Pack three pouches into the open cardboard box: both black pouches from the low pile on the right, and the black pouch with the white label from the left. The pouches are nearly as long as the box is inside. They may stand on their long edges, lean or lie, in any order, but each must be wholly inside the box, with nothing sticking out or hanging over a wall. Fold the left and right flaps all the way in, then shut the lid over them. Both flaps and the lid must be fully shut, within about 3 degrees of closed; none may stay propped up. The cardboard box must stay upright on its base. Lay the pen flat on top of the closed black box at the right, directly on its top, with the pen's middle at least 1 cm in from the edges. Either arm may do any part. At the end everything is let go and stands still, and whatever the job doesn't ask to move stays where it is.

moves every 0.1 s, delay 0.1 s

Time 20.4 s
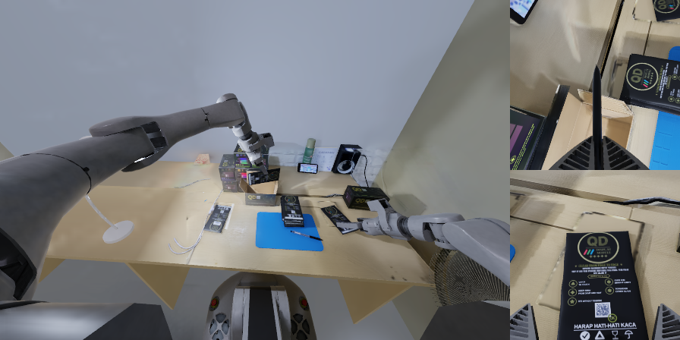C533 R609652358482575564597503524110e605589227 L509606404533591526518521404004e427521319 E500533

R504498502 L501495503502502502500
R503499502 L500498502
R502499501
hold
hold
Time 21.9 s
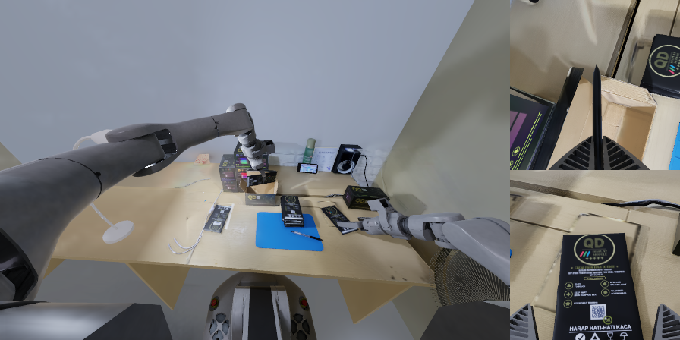C533 R610651359483575564597502523110e605589227 L508617408528591532528524407004e432526321 E500533

L501522496499501500500
L502521497499502500500
R500502501 L499520499499508500500
R500504503 L498519501499514500500
R498510507500499500500 L496516503500517499500
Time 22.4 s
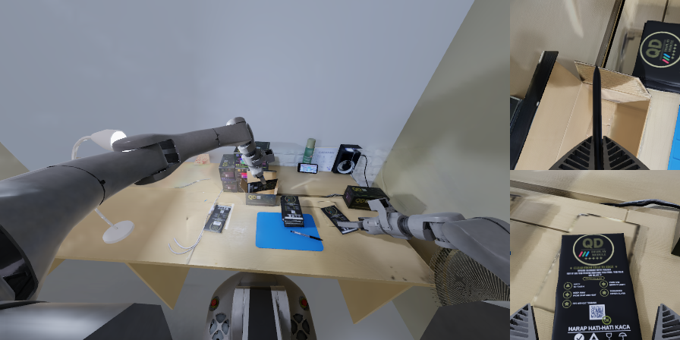C533 R611652359483575564597502523110e605589228 L509628407531591527517522404004e432531321 E500533

R496515511500498500500 L495512504500519499500
R497514513 L495515503500516500500
R497512513500498500500 L497516504500511500500
R497509510 L501520500500506500500
R498506508 L501524497
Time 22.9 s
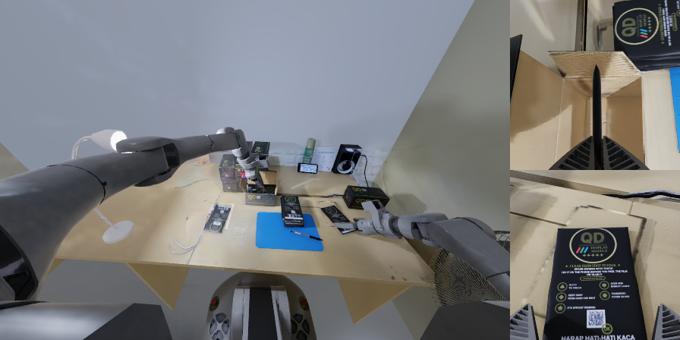C533 R610659364482576563597502525110e605590232 L507635409537591520494523403004e434532321 E500533

R497505505501498500500 L501523496
R497504504 L500522497
R497502502 L500513498
R497501501 L500506498
R497501500
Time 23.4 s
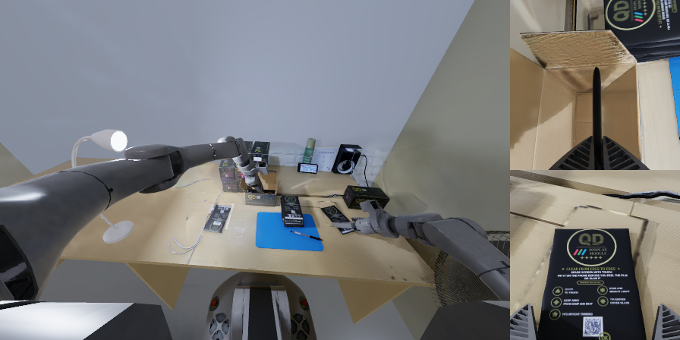C533 R610661365482575563597501526110e605590233 L507642408537591519494523403004e436536321 E500533

R497501500
R497501500
R497501500
hold
hold
hold
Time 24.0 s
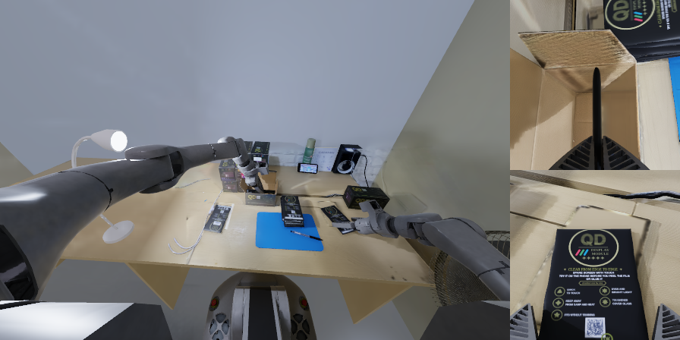C533 R609661365481575563596501526110e605590233 L507643408537591519494523403004e436536321 E500533

hold
R499500500500500500495 L500500500500500500528
R498501499500500500495 L500500500500500500528
R498501499500500500491 L500500500500500500516
R499501499500500500491
R499501500500500500491
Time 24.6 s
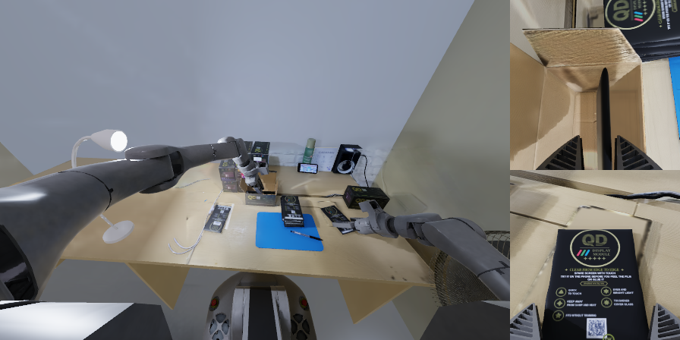C533 R609661366481575563596502527098e605590233 L507643408537591519494523403030e436536321 E500533

R499501500500500500491
R500500499500500500491
R500500500500500500491
R500500500500500500491
R500500500500500500491
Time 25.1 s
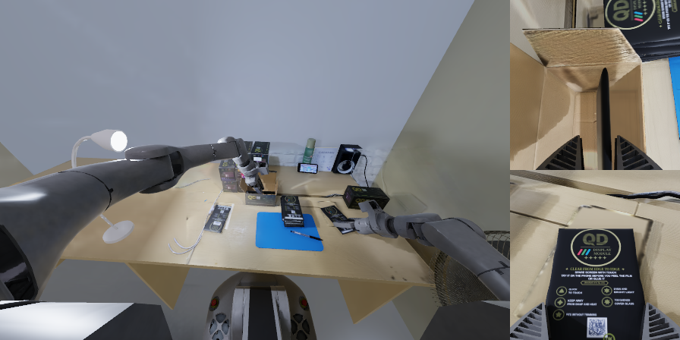C533 R609661365481575563596501527086e605590233 L507643408537591519494523403030e436536321 E500533

R500500499500500500491
R500500499500500500491
R497489500501501501495 L500485497
R495477501502502502495 L500470493
R482466503504504506495 L499456493
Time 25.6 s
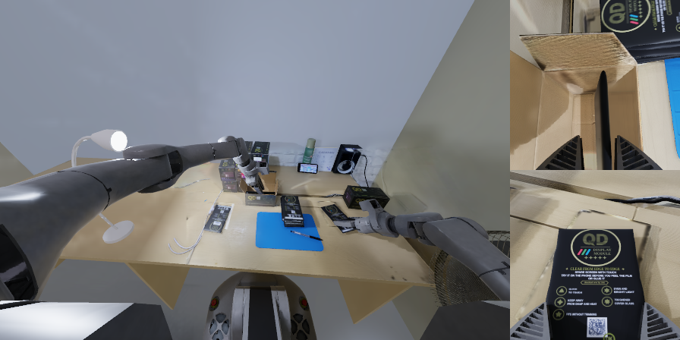C533 R608656366482574565597502526084e602592232 L508639406536591519493523403030e433534320 E500533

R470461504507505509505 L499450493
R457463507510507512500 L501454493499498497500
R450468509512508514500 L503459492497496494500
R445470511514509516500 L507472491493493490500
R445468512515510517500 L511481491491490486500
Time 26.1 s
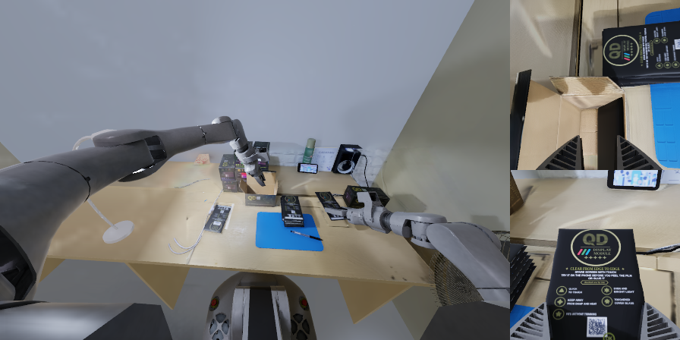C533 R592639371479559578598514516084e591598227 L509620403541589517498520402030e425528319 E500533

R444468512515509517500 L512490490490488484500
R445467512514509517500 L511494489489487484500
R447467513514510516500 L511495488488488484500
R449467513515510516500 L512495489488488484500
R456470511514510515500 L512495489488488484500
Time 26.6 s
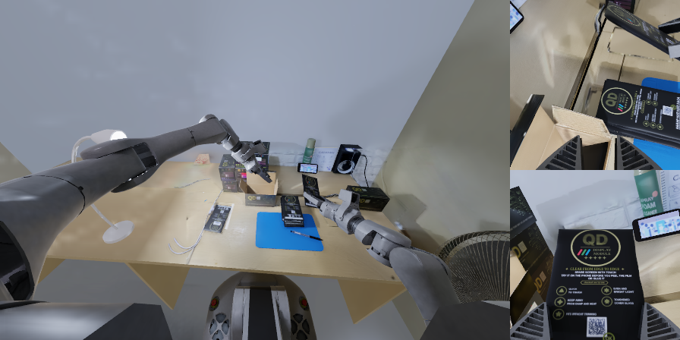C533 R561620379481527594591540507084e561604219 L516613398564576513523497403030e417535315 E500533

R462473510512510513500 L512496487488488484500
R480486505506506507500 L512496487488488484500
R497497501502502503500 L512498487488488484500
R503502500 L512498487488488484500e488538482
R502501499 L513498486488488484500
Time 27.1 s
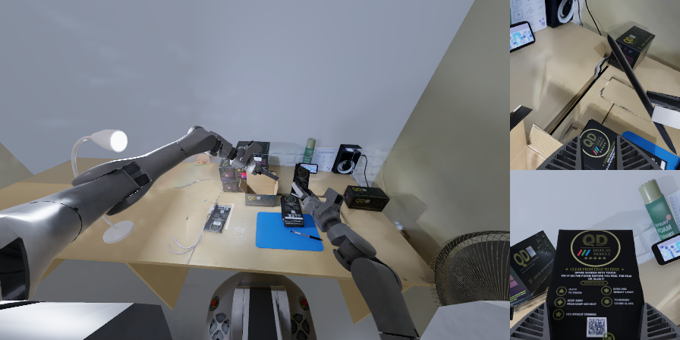C533 R551614382486515598587550505084e546603215 L522607394581556517539470413030e410549309 E500533

R500500499 L515501483487489484500
L516499483488489483500
L515497484488489483500
L516498483488489483500
L520499487489491486500
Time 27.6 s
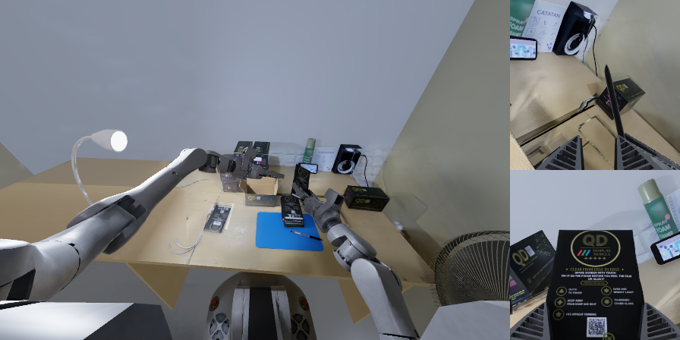C533 R551614381486515598587550505084e546603215 L529605389590535526543442431030e408567299 E500533

L523500490491492487500
L527501498495495491500
L530506503497498496500
L519502505
L506496504
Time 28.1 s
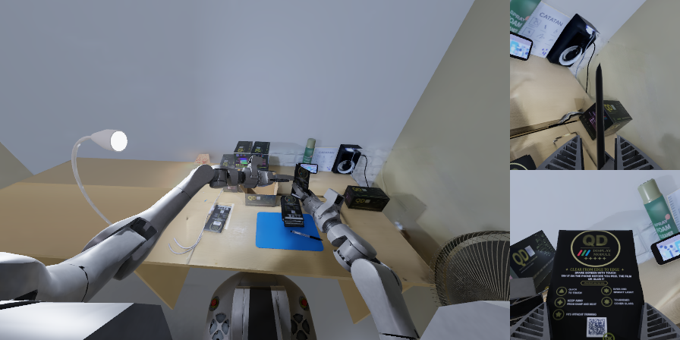C533 R551614381486515598587550505083e546603215 L540607387591527530540430440030e413577294 E500533

L500496503
L499498502
L499498502
L500498502
L500498502
hold
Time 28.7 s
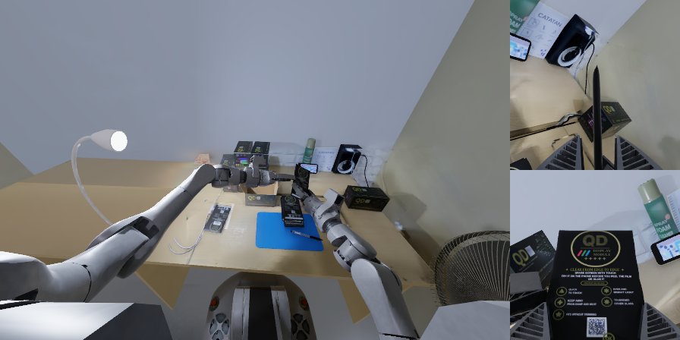C533 R551614381486515598587550505083e546603215 L541606387591527530540430440030e414577294 E500533

hold
hold
L506503503500500500495
L513506505499500500495
L517506505499500500491
L517505506499500500491
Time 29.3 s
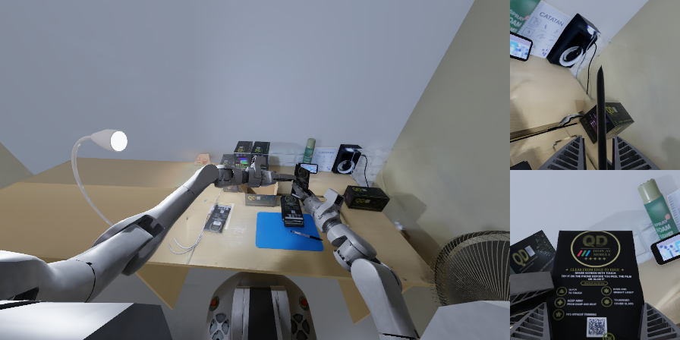C533 R551614381486515598587550505083e546603215 L544608389591527531541430441022e417577296 E500533

L511503504499500500491
L504500501500500499491
L501500500500500500493
L500501499500501500495
L500502499500501500495
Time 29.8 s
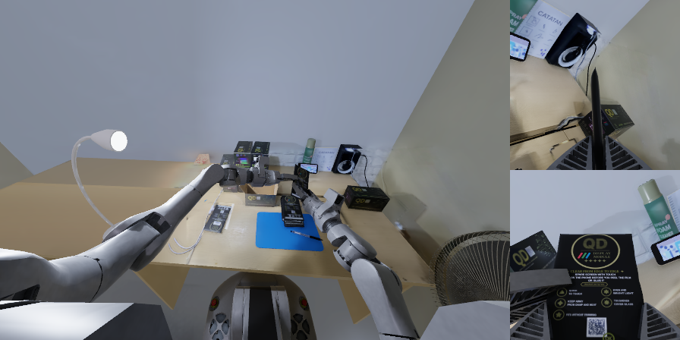C533 R551614381486515598587550505083e546603215 L547609391591527530540430441007e419577298 E500533

L500502499500500500495
L500502499500500500495
L500502499500500500495
L500501499499500500495
R500500500499500500530 L500501499500500500505
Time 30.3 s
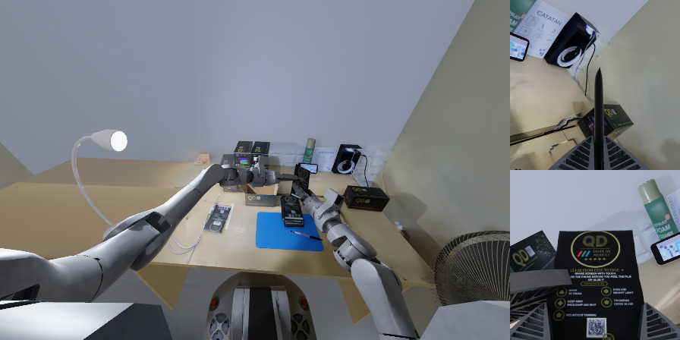C533 R551614381486515598587550505083e546603215 L547609391591527530540430441005e420577298 E500533

R500500500499500500530
R501501501500500500518
hold
hold
hold
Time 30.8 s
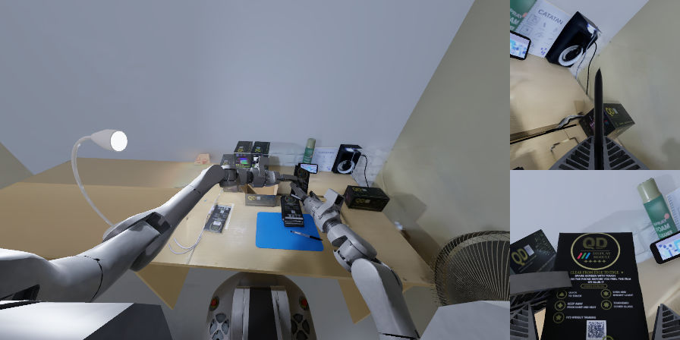C533 R551614381486515598587550504110e547602213 L547609390591527530540430441004e419577298 E500533

hold
R502498484500499499500
R504496468499498498500
R504502465497493495500 L497499501501501503500
R503509469496489492500 L494498502502502505500
R502513477495485489500 L487496504506505511500
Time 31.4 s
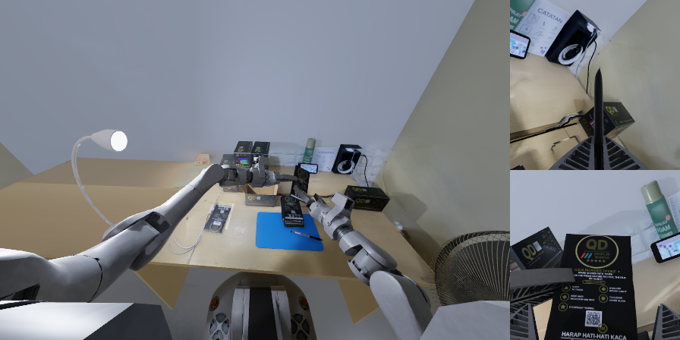C533 R554612371481517597588546509110e552600208 L547609390591529530541431441004e419575299 E500533

R500515483494483488500 L482495506509507516500
R500515487494482487500 L478491509511508518500
R500513488494481486500 L477489509512508518500
R502514488494481486500 L476488510512508518500
R502514488494482486500 L476489510511508518500
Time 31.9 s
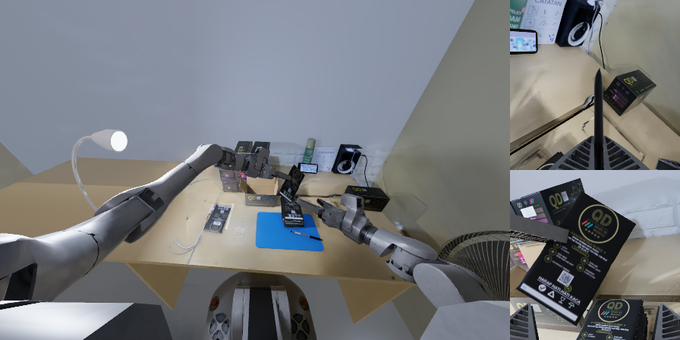C533 R555619363459532585590528533110e576599209 L538609392584549524548454425004e416561307 E500533

R503515488494482486500 L476488511511507519500
R504514488494482487500 L477487511512507518500
R507515489495482486500 L477489510512508518500
R508515489495483485500 L476492510512508518500
R508514489495483485500 L477492510512508518500
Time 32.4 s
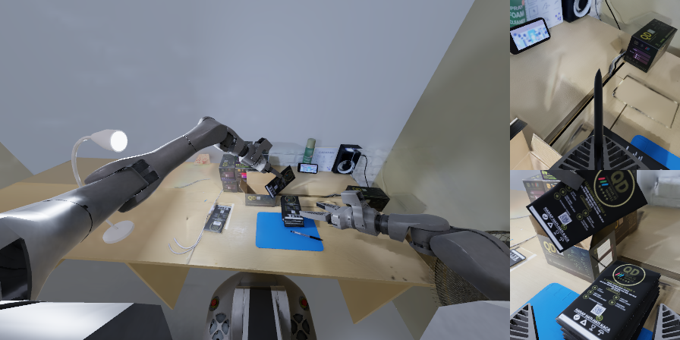C533 R556626356444551565580514558110e599591219 L526607395568570524546486412004e415544313 E500533

R508514489494482486500 L477493510511507518500
R508515489494482486500 L477493510511507518500
R509512491496482485500 L477494510512508518500
R508512491496482486500 L478494510512508518500
R509512491496482486500 L478493510512508518500
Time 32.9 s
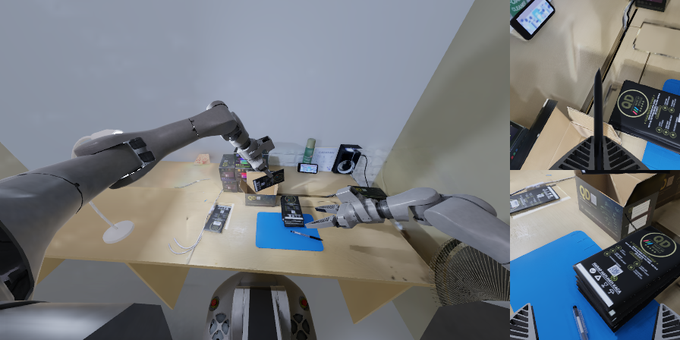C533 R558634347440571537557505582110e616577234 L514608398544584531530519406004e418528316 E500533

R510511492496483486500 L481492509511507516500
R510510493496483486500 L482493509510506515500
R510515498498487488500 L490494506506503508500e505480501
R510520503500491491500e498502517 L498493504502501502500e502486500
R506526503500495496500e492515507 L501492504
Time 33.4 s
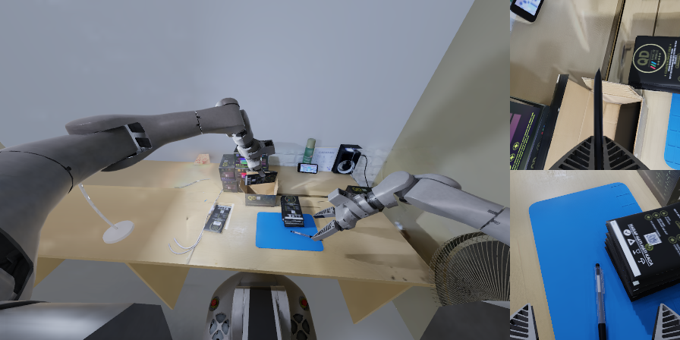C533 R562644342450585517535502594110e622568246 L508606401530587538516535408004e420520317 E500533

R500530504 L500496503
R500519503 L500498502
R500506503 L500498501
R502501503
R502502501
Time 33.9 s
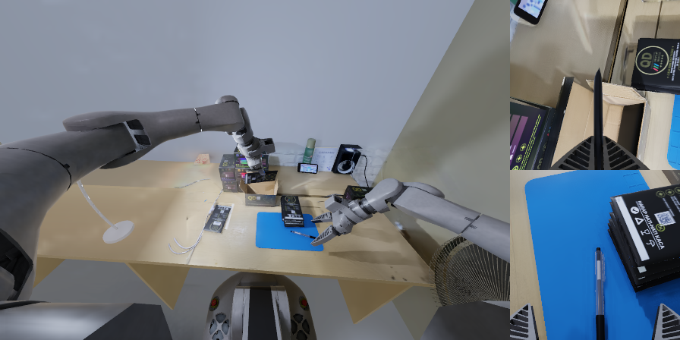C533 R562651342449585516533503594110e620572247 L507606401530587539517535408004e420518317 E500533

R502502501
R502502501
R501502500
hold
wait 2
R500500500500500500460 L502512504500495500490
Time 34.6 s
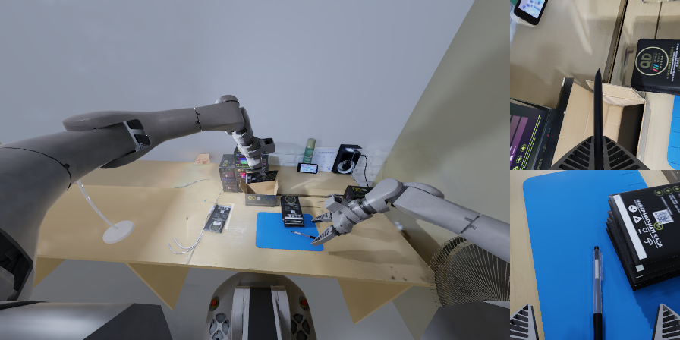C533 R562651343449585516533502594110e620572247 L507606401530587539517535408004e421519317 E500533

R500500500500500500460 L504524507500490500496
R500500500500500500460 L505535503499490500496
R500500500500500500465 L505537500499492500496
R500500500500500500474 L503532498499495500496
R500500500500500500494 L502528496e506510501
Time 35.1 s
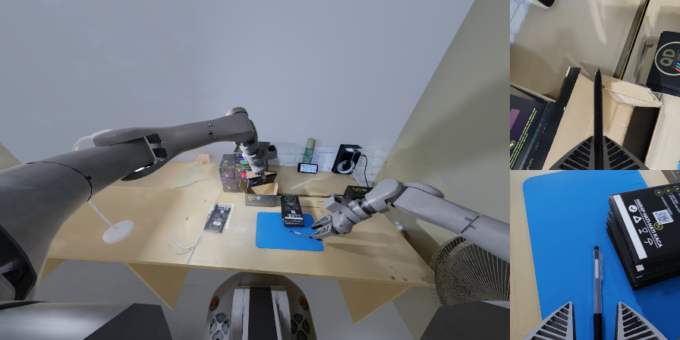C533 R562651343449585516533502594034e620572247 L508616405525586544529537412004e426527319 E500533

L501523498499501500496e502502500
L500518501500503500496
R500501500 L498514503500509500496
R499502500 L495515504500514500496
R497507502 L494511508501517500496
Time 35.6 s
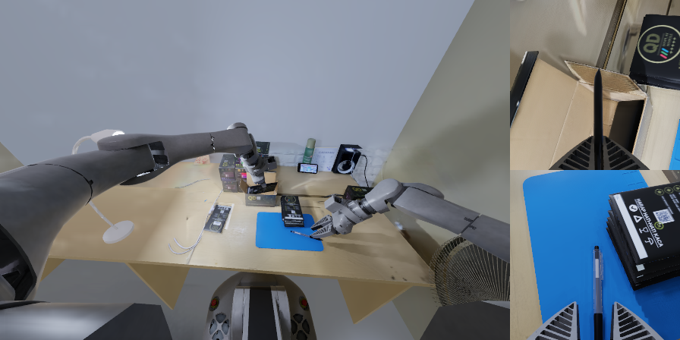C533 R562652343449585516533502594030e619573248 L509629403529588539519534408004e426529319 E500533

R494511504 L494510508501519500496
R492512507501499500500 L495512508501516499496
R491512508 L496514508501512499496
R493509508 L497520506501506500496
R494506506 L498524504
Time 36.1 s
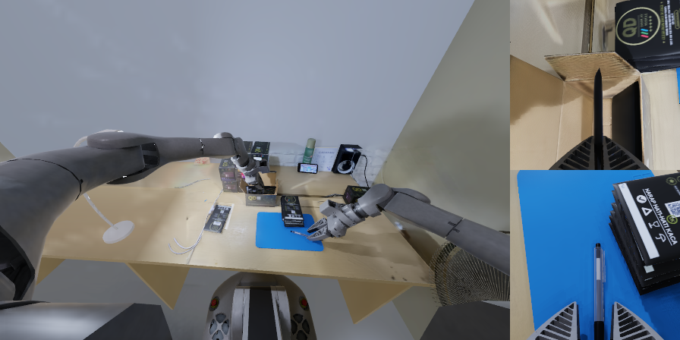C533 R559659344450585515532502595030e617577249 L507635408538587532498536407004e424529319 E500533

R496504505 L500524502
R497503503 L500523502
R499501503 L500515500
L500507499
L500502499
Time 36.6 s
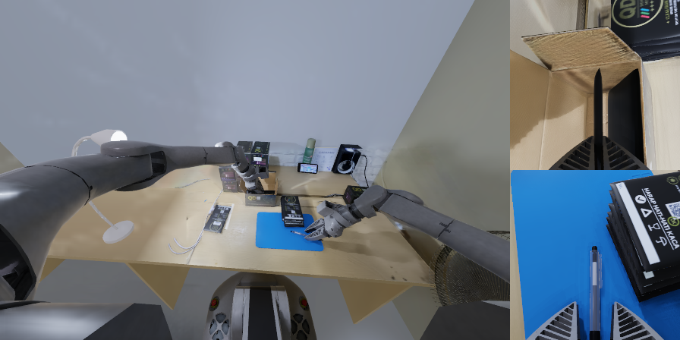C533 R558660345449585516533502595030e615578250 L507643408538587532498535407004e427533319 E500533

L499502499
L499502500
L499502499
L500502499
hold
hold
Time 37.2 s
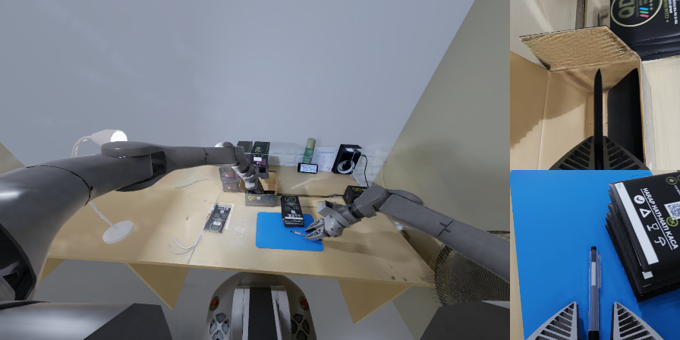C533 R558660346450585516533502595030e615578250 L507643408538587532497536407004e427534319 E500533

hold
hold
R500501499500499500470 L500500500500501500514
R500501500500499500470 L500500500500501500512
R500501500500500500488 L499500500500500500510
R500501500500500500493
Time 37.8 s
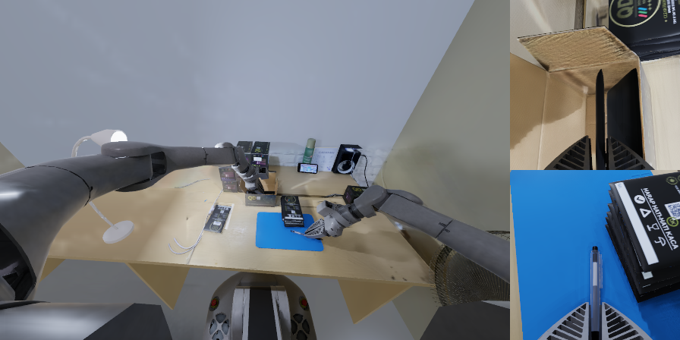C533 R558661346449585516532501595008e615578250 L508643408538587532496536407014e427534319 E500533

R500500499500500500493
R500500499500500500493
R501490499 L500485497
R502480500 L500469493
R506467499499502500493 L499455492
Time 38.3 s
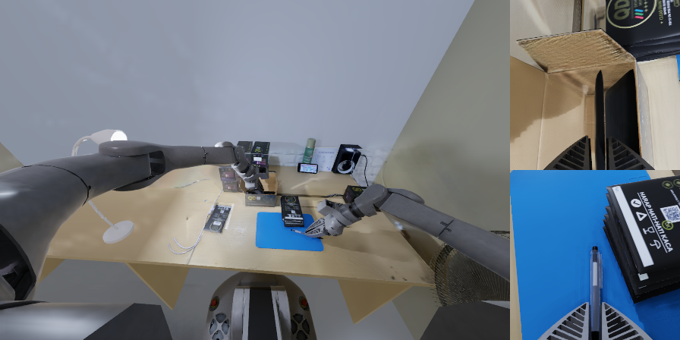C533 R558658346450585517532500595008e616577250 L507641407538587532496536407014e425532319 E500533

R510458498499504500493 L499450493
R515453498499505499493 L492458490499496499500
R517451496499505499493 L486466486499493497500
R523459501499507499493 L471485481499486495500e460507481
R528470504499509499493 L459500476498480494500e453520474
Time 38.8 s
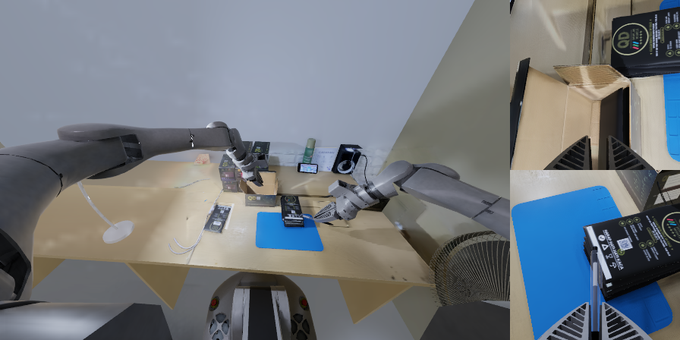C533 R567632349453585523542499591008e622567250 L503619401539585536507536407014e412525313 E500533

R537484513499512500493 L450519468495478494500
R545496519499514500493 L449522466495478493500
R549499525499516500493 L449521466496478493500
R550498529500517499493 L449523465495478494500
R551497531501517499493 L451523464495478493500
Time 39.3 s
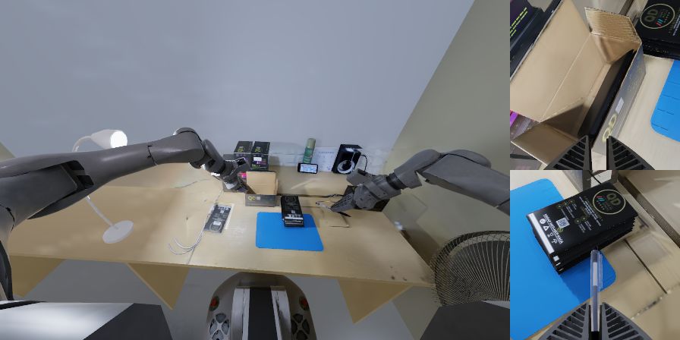C533 R587628358460586532560498580008e623565251 L481624389534582546543529415014e393534299 E500533

R550496532502516499493e495506514 L453522465495478493500
R551496532502516499493e493507517 L458522464495478493500
R550495533502517500493 L464519466496478493500
R551494533502517500493 L468517467496478493500
R552493534502517499493 L469515469496478493500
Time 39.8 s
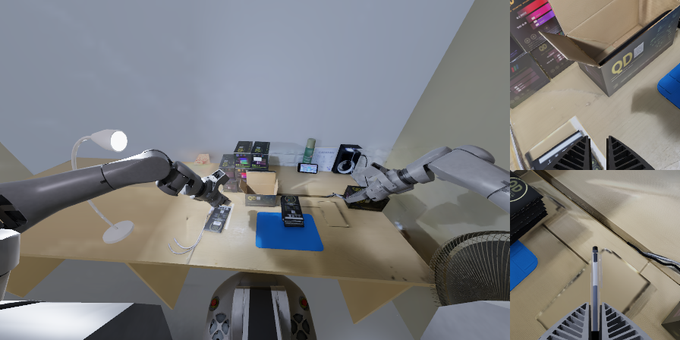C533 R612629373473586543581496559008e621566259 L461631374526581553576517437014e380538279 E500533

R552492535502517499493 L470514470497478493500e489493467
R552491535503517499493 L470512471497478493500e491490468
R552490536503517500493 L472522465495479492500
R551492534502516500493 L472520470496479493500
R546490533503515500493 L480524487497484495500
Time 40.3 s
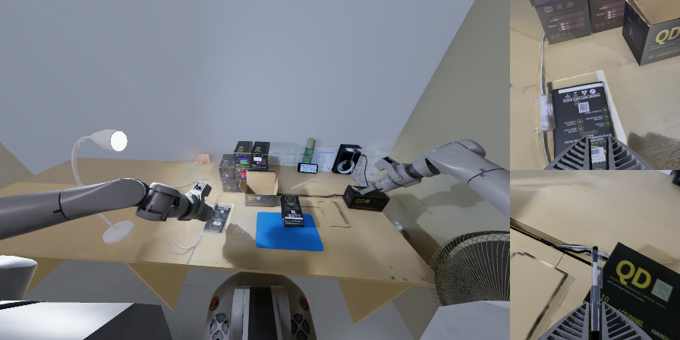C533 R642629389491586550595493530008e615566274 L445634362514579560597503474014e375536266 E500533

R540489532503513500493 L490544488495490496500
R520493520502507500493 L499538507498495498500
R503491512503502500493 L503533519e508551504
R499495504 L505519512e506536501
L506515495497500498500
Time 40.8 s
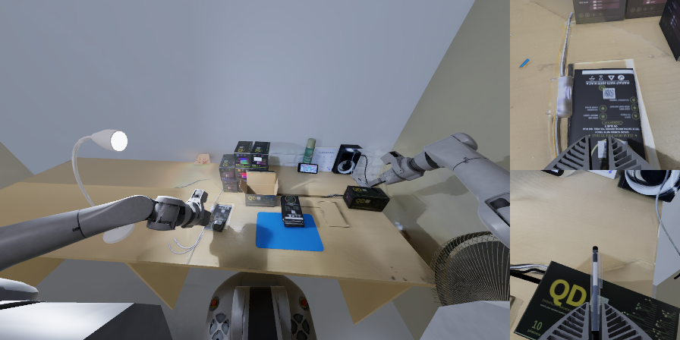C533 R652626398498585553598491519008e611563285 L443649364510580559598500483014e376546265 E500533

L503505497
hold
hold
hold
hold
